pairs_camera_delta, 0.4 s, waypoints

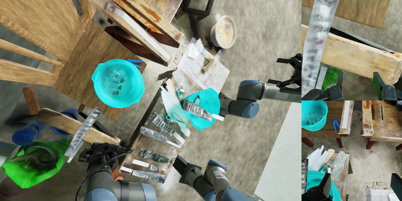R 484 -120 509, -74 -33 59, 44 -90 5, 88. L -233 212 568, -39 -13 91, 88 23 41, 45. Camera 722, 40 13 -91

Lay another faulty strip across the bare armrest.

L: position x=+68 y=+111 z=+56 rotation rx=+11.7 ry=+3.6 rz=-26.8 grip=-1
